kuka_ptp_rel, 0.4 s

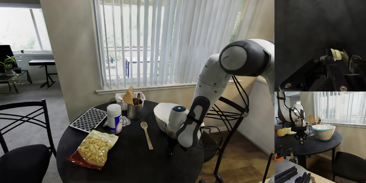R joints 10 30 4 -143 -23 175 2, 425 138 23, 3 0 -100, -57 82 -1, 24. Camera -89 521 736, 87 -26 -42, -28 -96 2

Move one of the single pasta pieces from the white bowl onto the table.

PTP_REL {A1 2.59, A2 1.51, A3 -1.22, A4 0.59, A5 0.60, A6 1.34, A7 4.03}
GRIP(2.9)
